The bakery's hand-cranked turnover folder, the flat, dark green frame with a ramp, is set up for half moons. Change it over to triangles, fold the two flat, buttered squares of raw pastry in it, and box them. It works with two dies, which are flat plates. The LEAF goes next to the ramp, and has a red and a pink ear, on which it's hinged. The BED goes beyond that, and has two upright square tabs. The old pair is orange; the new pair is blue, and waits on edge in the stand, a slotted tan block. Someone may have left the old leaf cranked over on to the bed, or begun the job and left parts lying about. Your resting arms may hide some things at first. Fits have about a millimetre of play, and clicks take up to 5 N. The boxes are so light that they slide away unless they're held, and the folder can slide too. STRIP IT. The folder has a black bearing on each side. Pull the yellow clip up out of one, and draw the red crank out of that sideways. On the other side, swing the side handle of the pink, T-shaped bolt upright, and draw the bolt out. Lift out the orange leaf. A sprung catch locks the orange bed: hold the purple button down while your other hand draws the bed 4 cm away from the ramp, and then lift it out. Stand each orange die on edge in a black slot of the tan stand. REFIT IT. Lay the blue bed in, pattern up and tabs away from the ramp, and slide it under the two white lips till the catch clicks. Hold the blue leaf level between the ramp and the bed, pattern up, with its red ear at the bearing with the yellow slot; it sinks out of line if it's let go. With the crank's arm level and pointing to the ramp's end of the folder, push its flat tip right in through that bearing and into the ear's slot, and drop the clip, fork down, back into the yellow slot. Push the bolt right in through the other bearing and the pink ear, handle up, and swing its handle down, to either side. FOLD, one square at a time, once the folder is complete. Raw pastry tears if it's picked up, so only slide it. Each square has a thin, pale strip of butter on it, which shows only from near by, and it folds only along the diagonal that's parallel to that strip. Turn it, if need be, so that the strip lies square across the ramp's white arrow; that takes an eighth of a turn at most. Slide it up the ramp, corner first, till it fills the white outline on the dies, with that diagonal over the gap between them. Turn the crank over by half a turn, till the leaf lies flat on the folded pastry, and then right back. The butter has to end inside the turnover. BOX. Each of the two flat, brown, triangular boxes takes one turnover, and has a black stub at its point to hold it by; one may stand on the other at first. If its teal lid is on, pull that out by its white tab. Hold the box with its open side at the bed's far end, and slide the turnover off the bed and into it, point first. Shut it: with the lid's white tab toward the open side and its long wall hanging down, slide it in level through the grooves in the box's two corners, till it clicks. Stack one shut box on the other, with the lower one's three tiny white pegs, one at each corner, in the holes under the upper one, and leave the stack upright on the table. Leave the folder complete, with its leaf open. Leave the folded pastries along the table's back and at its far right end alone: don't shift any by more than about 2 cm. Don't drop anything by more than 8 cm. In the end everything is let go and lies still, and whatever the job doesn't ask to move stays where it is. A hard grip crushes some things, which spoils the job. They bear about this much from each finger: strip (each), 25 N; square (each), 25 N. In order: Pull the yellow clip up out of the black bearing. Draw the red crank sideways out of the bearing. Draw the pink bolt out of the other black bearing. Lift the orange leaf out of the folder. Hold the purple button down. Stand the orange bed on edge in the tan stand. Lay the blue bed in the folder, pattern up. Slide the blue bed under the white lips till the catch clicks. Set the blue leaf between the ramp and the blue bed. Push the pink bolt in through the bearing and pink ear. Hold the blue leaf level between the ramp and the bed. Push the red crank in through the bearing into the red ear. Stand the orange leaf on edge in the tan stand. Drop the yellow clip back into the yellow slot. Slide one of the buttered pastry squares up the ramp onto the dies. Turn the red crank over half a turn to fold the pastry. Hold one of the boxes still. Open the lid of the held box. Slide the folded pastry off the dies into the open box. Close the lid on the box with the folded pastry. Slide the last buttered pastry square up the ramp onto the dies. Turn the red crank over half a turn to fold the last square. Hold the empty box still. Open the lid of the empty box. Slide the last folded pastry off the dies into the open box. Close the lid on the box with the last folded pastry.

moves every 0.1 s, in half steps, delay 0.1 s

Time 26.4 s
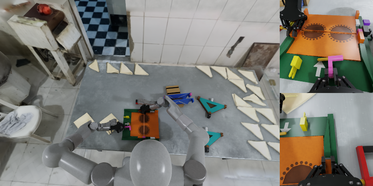C561 R499801373428570501502500600012e593741307 L472801337588545515518499402010e393716277

L502500500500500500491
L502502500500500500491
L502500500500500500491
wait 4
L494500500500506500491
L488498503500512500491
L483500507502516502491
L481502510504516502491
